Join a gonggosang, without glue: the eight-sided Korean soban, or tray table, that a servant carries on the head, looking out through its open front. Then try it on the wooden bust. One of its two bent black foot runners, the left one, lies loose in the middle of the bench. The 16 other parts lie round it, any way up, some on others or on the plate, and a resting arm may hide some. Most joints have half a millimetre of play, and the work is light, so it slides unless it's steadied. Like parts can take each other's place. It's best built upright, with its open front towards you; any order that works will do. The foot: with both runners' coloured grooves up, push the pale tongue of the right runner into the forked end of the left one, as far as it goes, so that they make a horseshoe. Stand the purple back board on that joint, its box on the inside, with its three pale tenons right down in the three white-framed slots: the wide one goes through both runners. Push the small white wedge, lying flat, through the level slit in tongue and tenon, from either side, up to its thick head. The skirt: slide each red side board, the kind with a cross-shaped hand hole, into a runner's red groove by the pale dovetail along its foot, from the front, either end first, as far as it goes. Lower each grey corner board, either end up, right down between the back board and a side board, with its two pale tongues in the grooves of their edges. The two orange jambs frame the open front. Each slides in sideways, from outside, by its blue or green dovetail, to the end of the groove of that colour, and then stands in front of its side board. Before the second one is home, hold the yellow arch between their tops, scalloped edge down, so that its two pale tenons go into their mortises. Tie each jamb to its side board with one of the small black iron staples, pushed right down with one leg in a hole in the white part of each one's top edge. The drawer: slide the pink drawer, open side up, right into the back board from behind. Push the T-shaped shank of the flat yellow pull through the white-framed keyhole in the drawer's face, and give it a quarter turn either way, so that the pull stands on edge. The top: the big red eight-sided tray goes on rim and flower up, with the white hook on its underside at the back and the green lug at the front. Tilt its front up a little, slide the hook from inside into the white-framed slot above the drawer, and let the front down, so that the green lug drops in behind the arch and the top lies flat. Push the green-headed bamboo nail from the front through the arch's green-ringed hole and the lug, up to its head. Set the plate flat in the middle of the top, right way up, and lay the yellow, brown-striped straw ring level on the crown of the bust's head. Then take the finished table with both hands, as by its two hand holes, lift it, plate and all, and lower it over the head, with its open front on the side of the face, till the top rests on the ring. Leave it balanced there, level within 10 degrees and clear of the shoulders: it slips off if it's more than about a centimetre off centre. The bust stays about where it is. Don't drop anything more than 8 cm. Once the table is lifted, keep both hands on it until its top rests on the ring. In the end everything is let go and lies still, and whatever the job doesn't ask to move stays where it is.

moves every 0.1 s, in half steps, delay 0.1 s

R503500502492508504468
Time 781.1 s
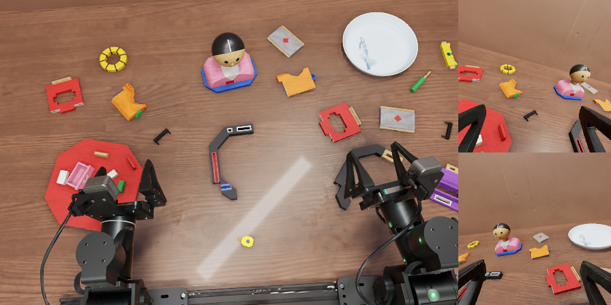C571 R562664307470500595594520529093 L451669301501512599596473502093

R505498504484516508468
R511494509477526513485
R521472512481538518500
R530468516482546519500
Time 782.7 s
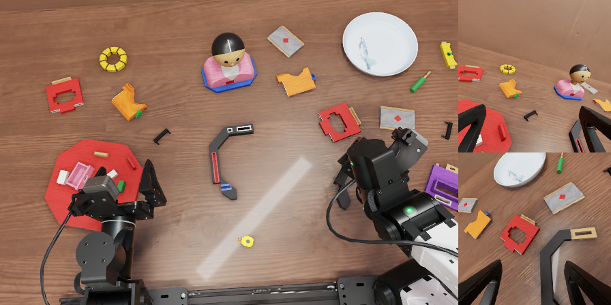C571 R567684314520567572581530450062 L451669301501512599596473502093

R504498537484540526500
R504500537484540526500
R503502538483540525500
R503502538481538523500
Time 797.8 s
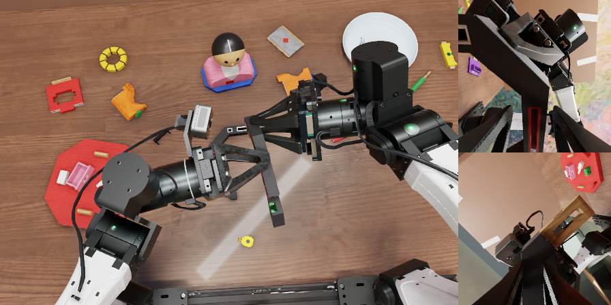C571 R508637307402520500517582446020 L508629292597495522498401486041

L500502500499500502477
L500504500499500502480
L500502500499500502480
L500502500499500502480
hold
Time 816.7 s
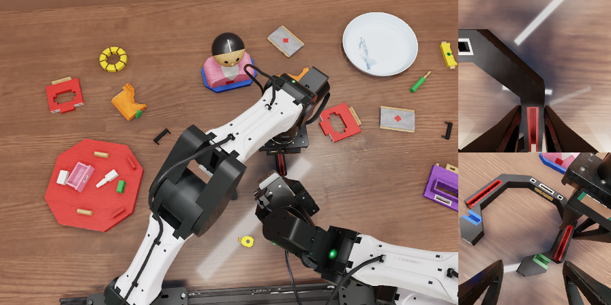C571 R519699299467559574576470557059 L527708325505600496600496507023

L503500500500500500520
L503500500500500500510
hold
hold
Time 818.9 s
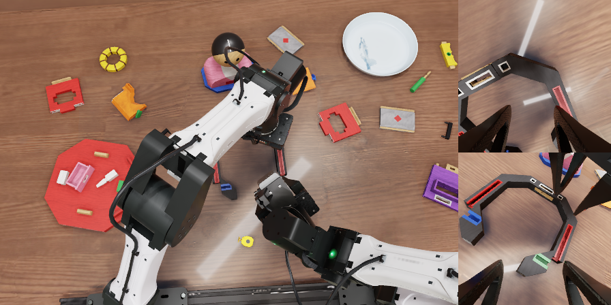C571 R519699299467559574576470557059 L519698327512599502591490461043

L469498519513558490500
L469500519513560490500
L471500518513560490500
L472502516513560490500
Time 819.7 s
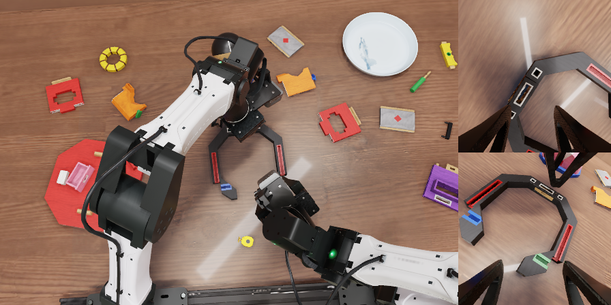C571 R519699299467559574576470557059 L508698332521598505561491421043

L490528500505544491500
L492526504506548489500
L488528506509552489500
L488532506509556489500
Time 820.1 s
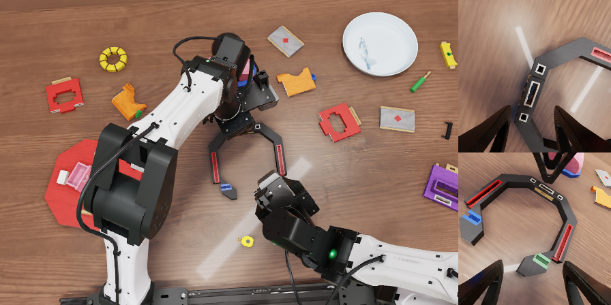C571 R519699299467559574576470557059 L504699334527596505539494408043

L493536499505550491500
L497538498502544491500
L512532494501532496500
L525524494501522498500
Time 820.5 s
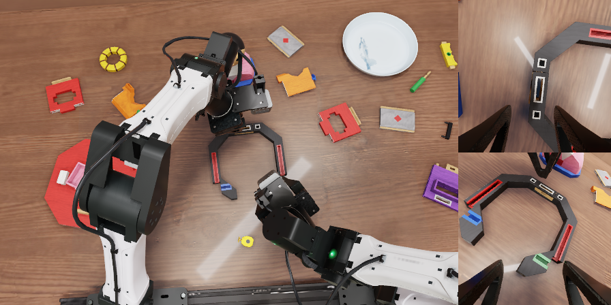C571 R519699299467559574576470557059 L501699335531595504518499402043

L524520496500512497500
L517520498498508499500
L513520500497506498500
L512520502
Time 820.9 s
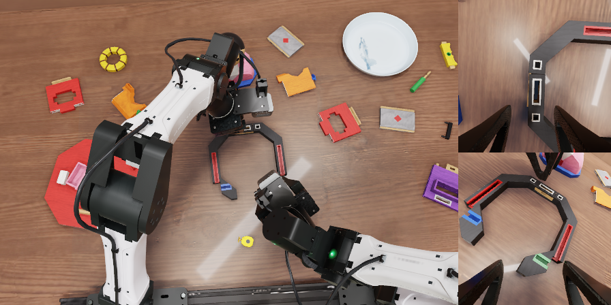C571 R519699299467559574576470557059 L502700334531595504513500401043

L512520502
L512520502
L512516502
L512508502
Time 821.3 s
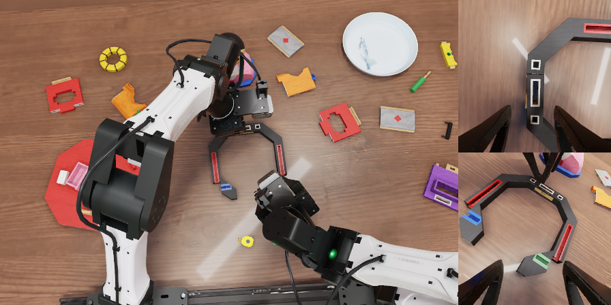C571 R519699299467559574576470557059 L502702334531595502512498401043

L509500505
L506498505
hold
hold
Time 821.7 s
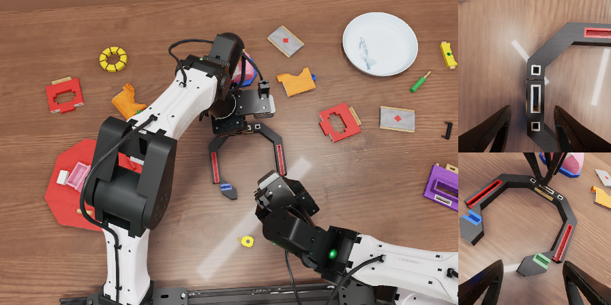C571 R519699299467559574576470557059 L504702334532595502511498401043

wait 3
L504510498503498502500
L508518499505498504500
L506524489503498505500
L497532482498496509500
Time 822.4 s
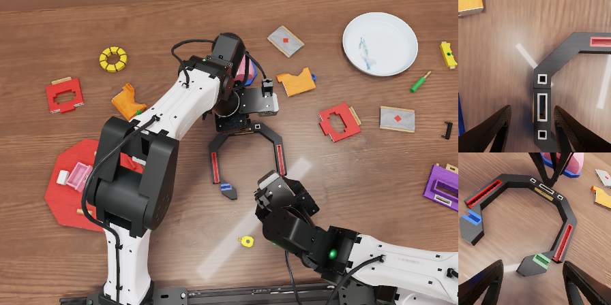C571 R519699299467559574576470557059 L506702336534594506509503400043

L489538478493494509500
L488536483494494508500
L487534482494494508500
L489534478491496508500
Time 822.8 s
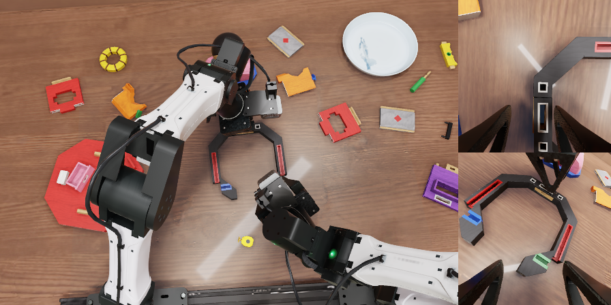C571 R519699299467559574576470557059 L508704336534594508509505401043

L491534480492496507500
L489532481492496507500
L487526482492496507500
L485522480492496507500
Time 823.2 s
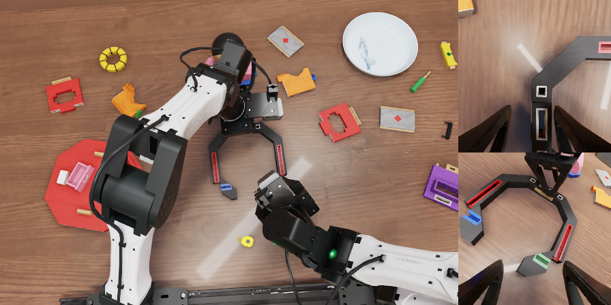C571 R519699299467559574576470557059 L508706336534594507509504400043

L487520482494496508500
L487520482494496508500
L487520482494496508500
L487516484493496505500
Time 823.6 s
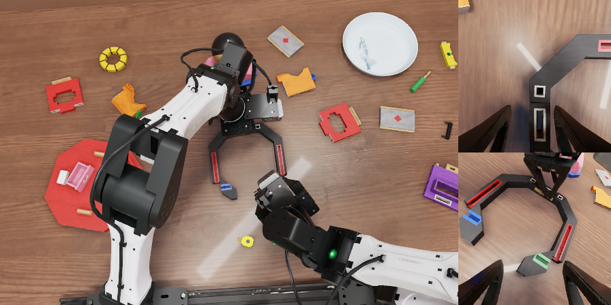C571 R519699299467559574576470557059 L508707336533594506509504400043

L490510490496496505500
L494506495
L497502498
hold
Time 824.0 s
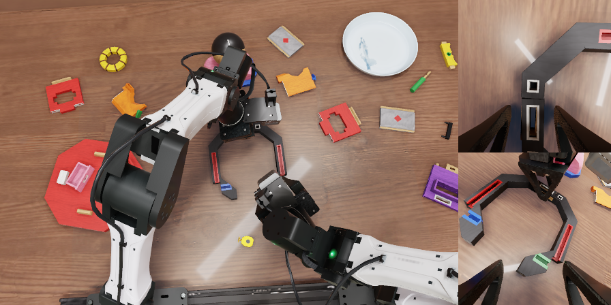C571 R519699299467559574576470557059 L507709334530595505511502401043

hold
L500498497498502499484
L501500498498502499484
L501500498500502500492
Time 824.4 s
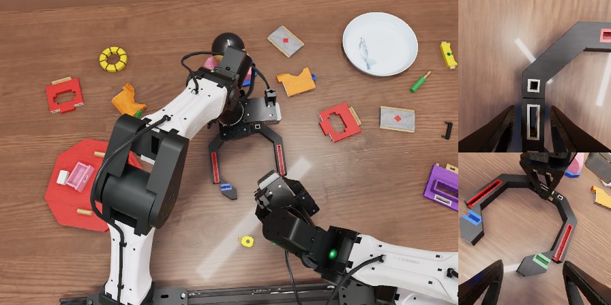C571 R519699299467559574576470557059 L507709334530595505511502401032

hold
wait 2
L500498500501500498494
L500498500501500498494
hold
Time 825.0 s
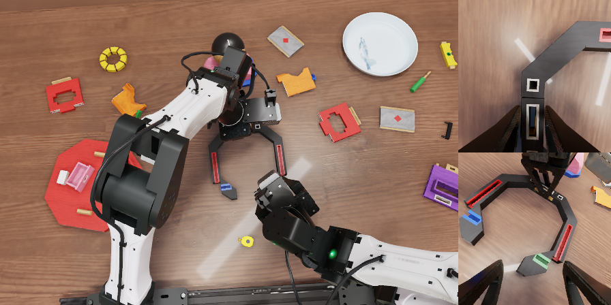C571 R519699299467559574576470557059 L507709334530595505511502401025

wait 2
L502496501
L502496501501500498493
L502496501501500498493
L502496501501500498495
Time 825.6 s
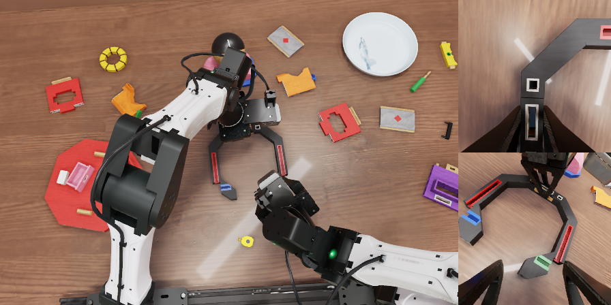C571 R519699299467559574576470557059 L507709334530595505511501401021

L502496501501500498495
L502496501501500498495
L502496501500500500505
L502496501
L502496501
L500496503
L500496503
L502496501
L500496503
L500496503
L500496503
L500496503
L500496503
L500496503
L502496504
L502496504
L502496504
L502496504
L502496504
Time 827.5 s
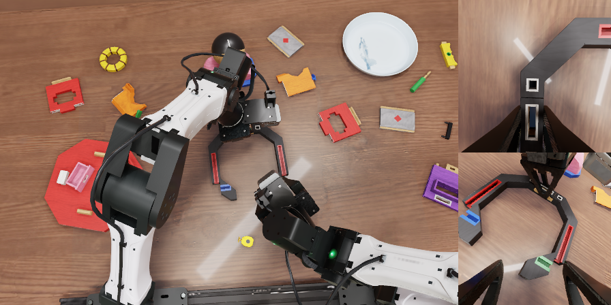C571 R519699299467559574576470557059 L507709333530595504511501401021

L502498504
hold
hold
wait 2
L504478511505500497524
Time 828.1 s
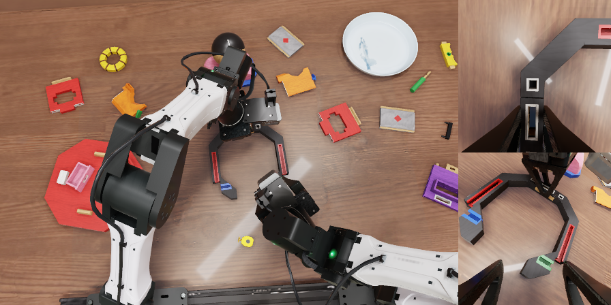C571 R519699299467559574576470557059 L507709334530595505511502401021

L510456523511500496524
R522496502490494497509 L497452523511500496513
R541492500481490492509 L482454519510498497500
R558482500478486493500 L477458510
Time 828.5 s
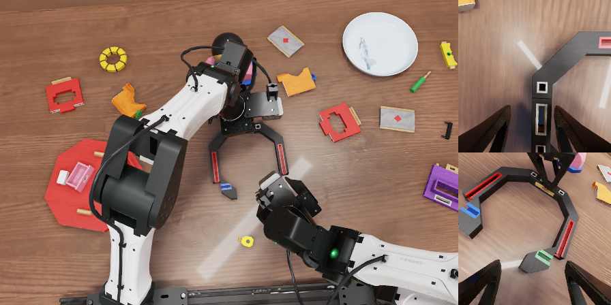C571 R522700298469563571575470559066 L508705336531595507511504401044

R562482499478482493500 L479458507
R564486497479480491500 L479458507
R563488494482478491500 L482456506
R561486494483476492500 L483456505
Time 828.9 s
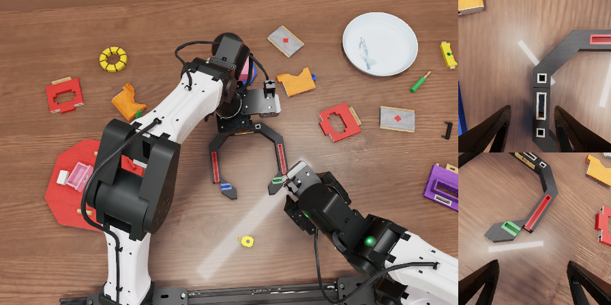C571 R537698299474575561573473563068 L506701336531595508511505401044

R561482497485476493500 L483456505
R558478500487474494500 L472468493499492502508
R555468505492474497500 L461480482493484502508
R551462510494472498500 L453488475491476505500
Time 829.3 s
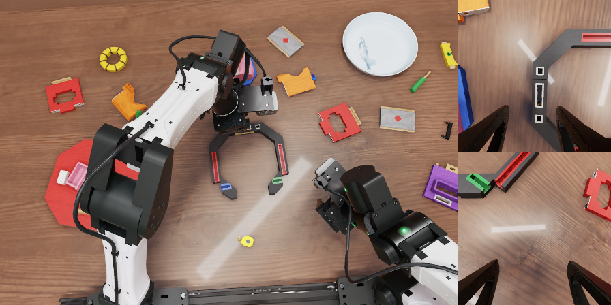C571 R552699298479584549570478568068 L504697335531595507511504401049

R554466510494470498500 L434490471491470505500
R557470512492470497500 L416494464487466507500
R558478510491470495500 L405492465487464510500
R560476512494470495500 L402492468490464510500
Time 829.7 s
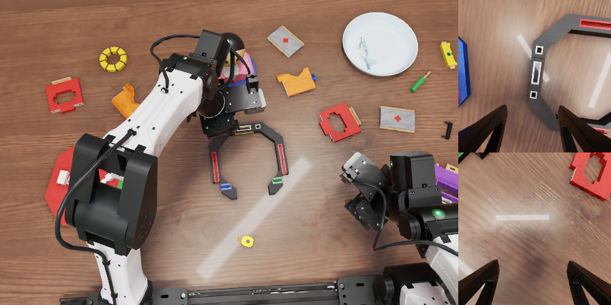C571 R566698298480590539567483573068 L496693332529595507524500403051

R564472515497470495500 L402494466490466510500
R568470518498472493500 L401496464490468510500
R573472517497472490500 L403500464490470510500
R577476515496474489500 L406502464490474510500
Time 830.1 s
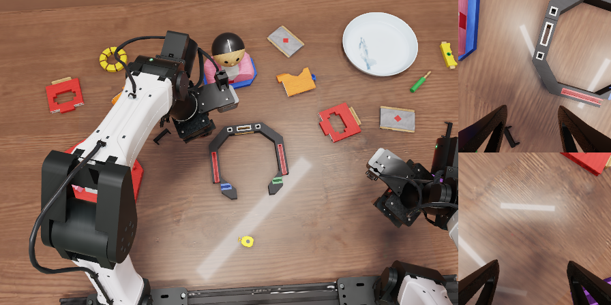C571 R578696298481594529562489578068 L482690330525596508539497408051

R580478515496476486500 L407502462490476510500
R560482514499480489500 L429506467491482508500
R564482513496482489500 L428506466491482508500
R575484508490482487500 L421506461491482508500
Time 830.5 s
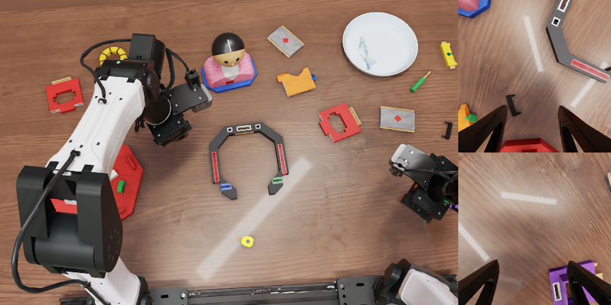C571 R589694299483596522555491583068 L471688328522597508550496413051

R591484511488484486500 L407504459491478508500
R595486509487482482500 L403504458491478508500
R596488505482480481500 L406504458490478510500
R594490503481480479500 L410508456490480510500
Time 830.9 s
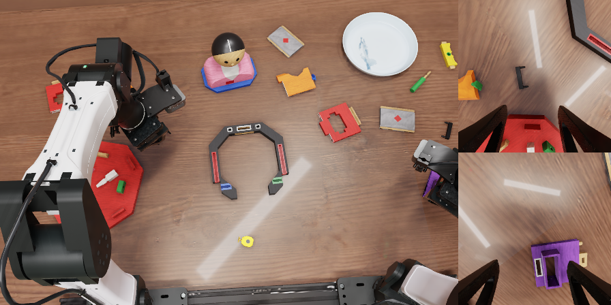C571 R602693300488598513550495586068 L458686325519598508560495420051

R577492503484484482500 L409502463493480509500
R558494500485486483500 L408494471494480511500
R544496499486488486500 L406490477497478510500
R534496499490492490500 L432488486500486510500
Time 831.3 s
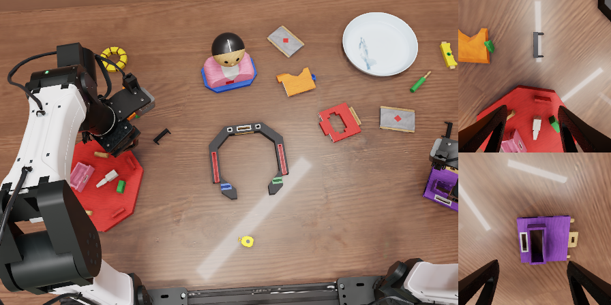C571 R612693300495600502544500590068 L444686321516599507570494429051

R522502502494494495500 L429494487498484509500
R512508504497494498500 L425502479493480509500
R505512507 L408510471488474508500
R503508505 L432512476489482507500
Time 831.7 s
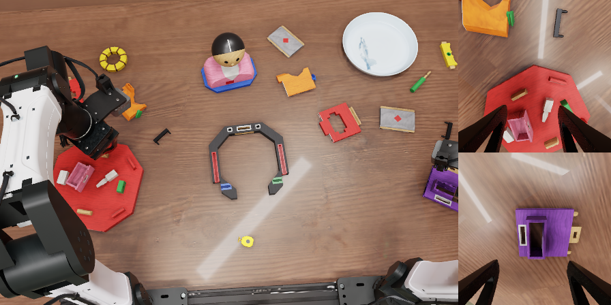C571 R614694300497600498541503591068 L433684320512599507577495437051

R503506502 L432516476487478507500
R503506500 L433518475485472506500
R503506500 L427518476487468507500
R501506498 L435520476487468507500
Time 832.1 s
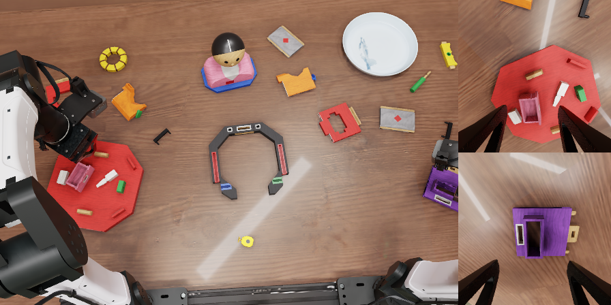C571 R615695300498600498541502591068 L423684318509599505584495447051

R501504498 L446520478487470507500
L464520481488476506500
L481526482488484503500
L494532482487492500500
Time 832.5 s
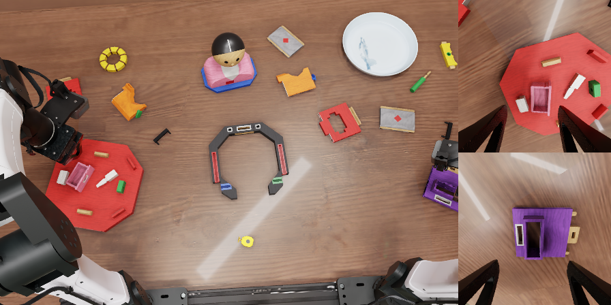C571 R615695301498600498540503592068 L416685316506600504590496457051

L498536480486494499500
L500540477486496499500
L503542477486496499500
L506544474484498498500
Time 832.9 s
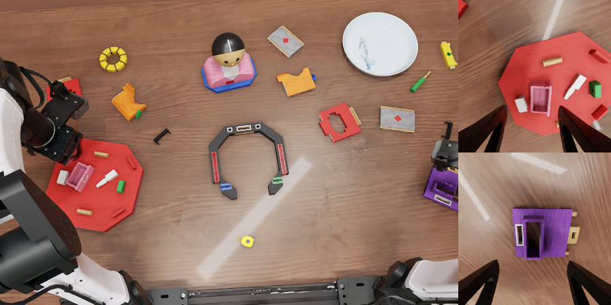C571 R615695301498600498540503592068 L416686316506600502591495458051

L507548472482498496500
L504546472484496498500
L503540474486496499500
L500536477488496498500
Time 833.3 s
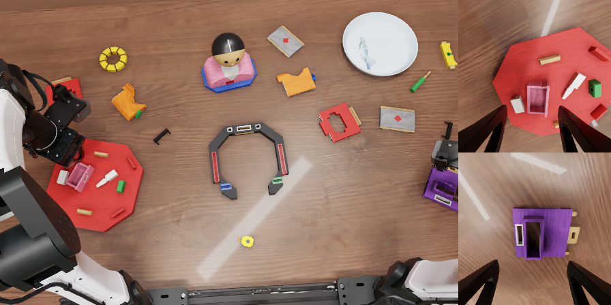C571 R615695301498600498540503592068 L417688315508600500591493459051

L501534480488498498500
L501532480488498498500
L501532480488498498500
L501526483490498500500
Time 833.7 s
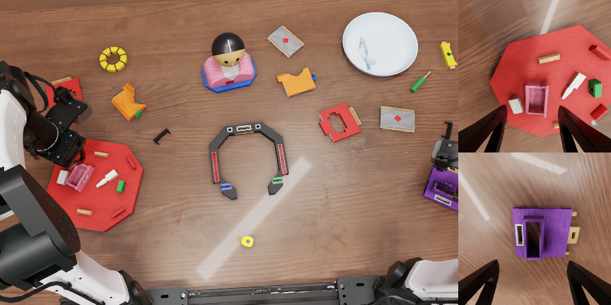C571 R615695301498600498540503592068 L417690314508600498591492459051

L499514489
L498506496
hold
hold
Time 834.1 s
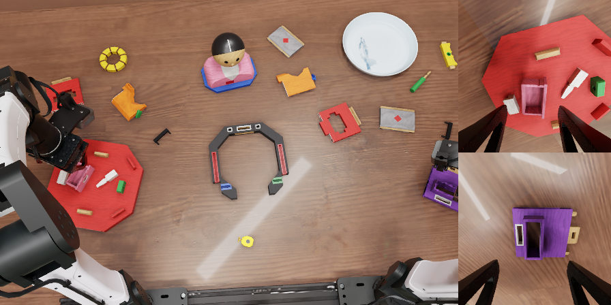C571 R615695301498600498540503592068 L417692313508600495591491460051

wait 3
L500520497
L498536496500502497500
L502532491
L505528494
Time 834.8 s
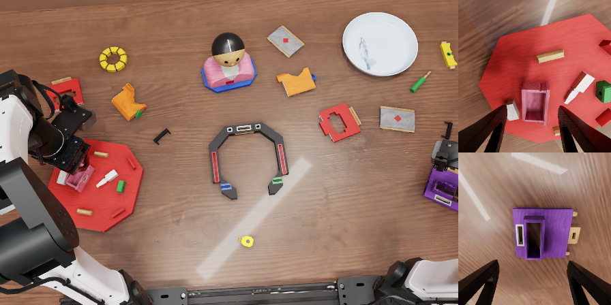C571 R615695300498600498540503592068 L417695313508600495591491460051

L503524500
L504522501501504498500
L506522499
L506518499
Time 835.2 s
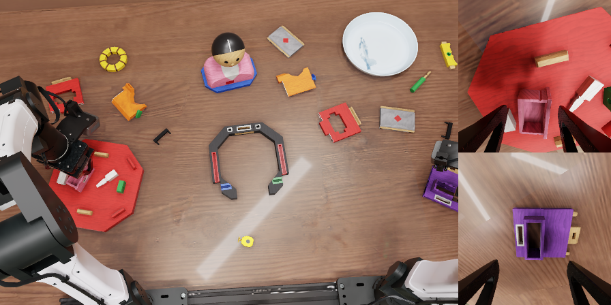C571 R615695300498600498540503592068 L417701312508599494591490460051

L506516499
L504514498
L503514500
L503514500
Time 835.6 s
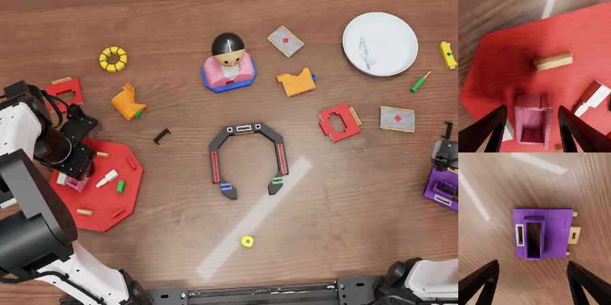C571 R615695300498600498540503592068 L418703312508599494591490460051

L504510501
L504504501
hold
hold
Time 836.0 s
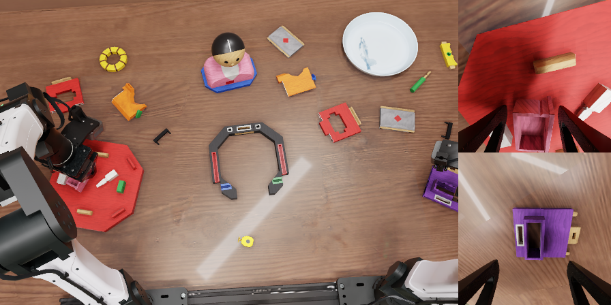C571 R615695300498600498540503592068 L418705312508599494591490460051

hold
L502500501501502498460
L502500501501502498460
L502498501500502500466
L502498501500502500466
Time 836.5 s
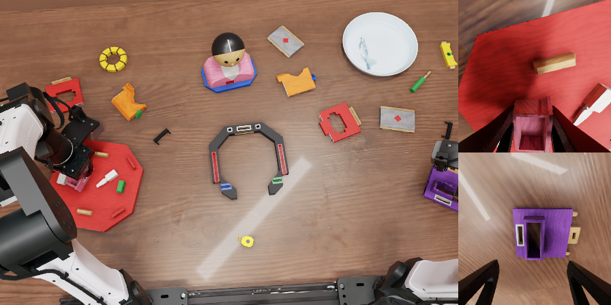C571 R615695300498600498540503592068 L418705312508599494591490459034

L502500501500500500466
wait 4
L495470509504500501490
L489440520509500505490
L489424524512500504490
L486412527515500507490
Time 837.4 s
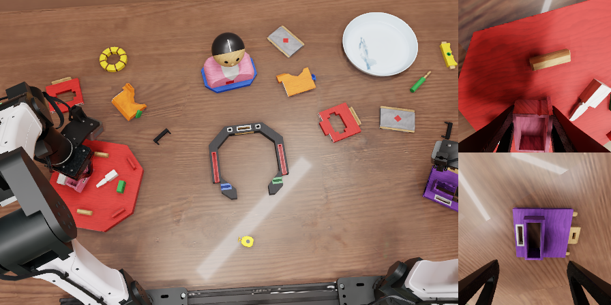C571 R615695300498600498540503592068 L418703311509599492591489459034

L519426518513492503490
L550444514510482500490
L563458511508478496490
L573470512505472497490
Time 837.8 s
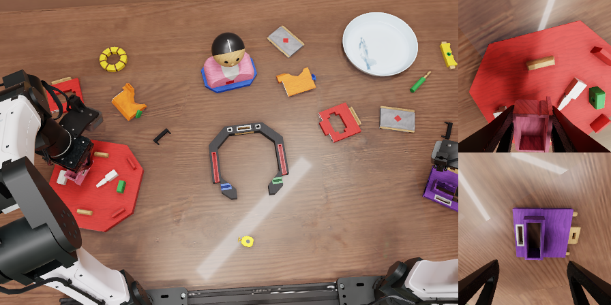C571 R615695300498600498540503592068 L422696314509600496591490461033

L576476514505470497490
L582476519507468498490
L585478519507468498490
L582480522508468499490
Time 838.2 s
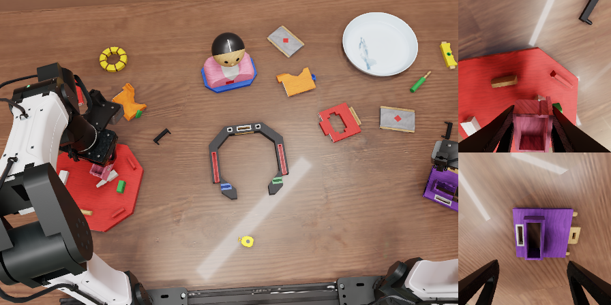C571 R615695300498600498540503592068 L435695316511599496594488469033

L582484519506468499490
L579492517504468498490
L579502517501468498490
L578508514500468500490
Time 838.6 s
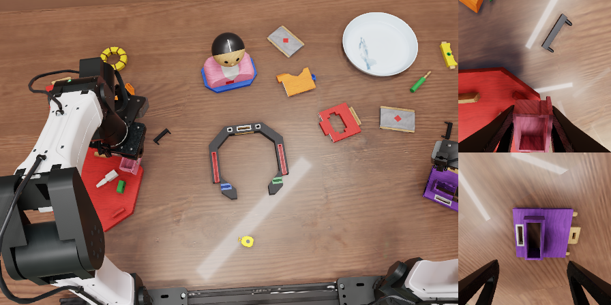C571 R615695300498600498540503592068 L449695319512599498597488479033

L552506508498472499490
L552514505498470499490
L557522509498470499490
L564524510497472500490
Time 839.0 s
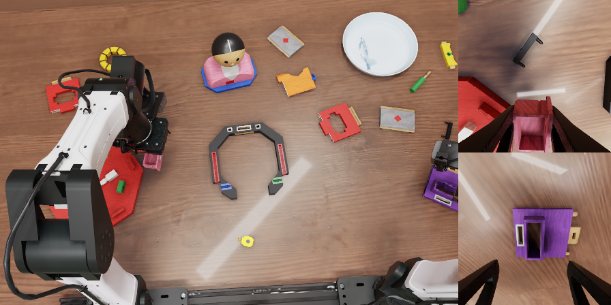C571 R615695300498600498540503592068 L460697322513599500599487489033

L550520504497476500490
L536518506497474500490
L526518506499474502490
L525520504499476502490
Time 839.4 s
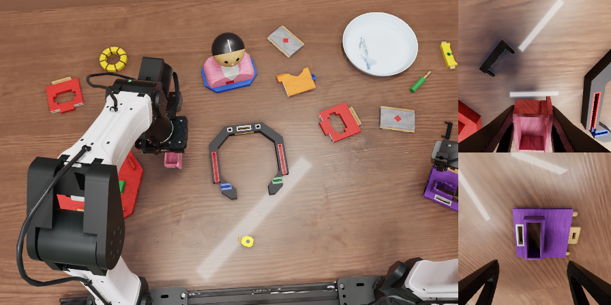C571 R615695300498600498540503592068 L469700324513599501599487498033

L519518502499480502490
L504516498496484505490
L491516495496490505490
L484516495497494508490
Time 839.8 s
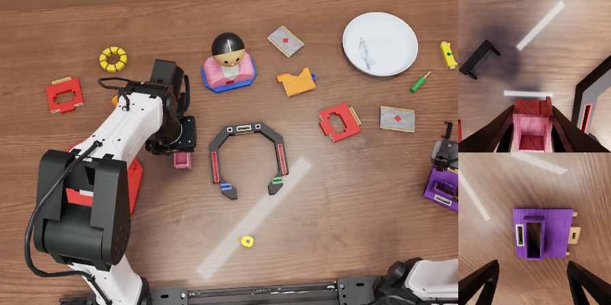C571 R615695300498600498540503592068 L472703324514599501599486505033

L481516495498496509490
L481516495498496509490
L481514495498496509490
L483510499499496507490
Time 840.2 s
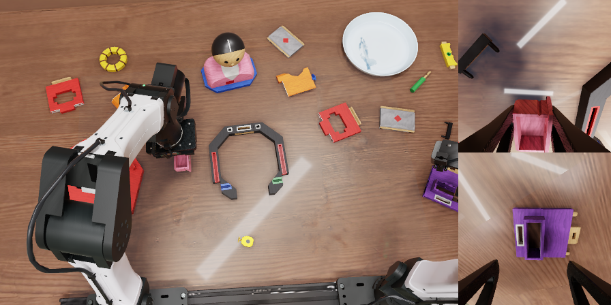C571 R615695300498600498540503592068 L472705323513599499599487506033

L484506500501496506490
L487502500501496506490
L487502500501496506490
L487502500501496506490
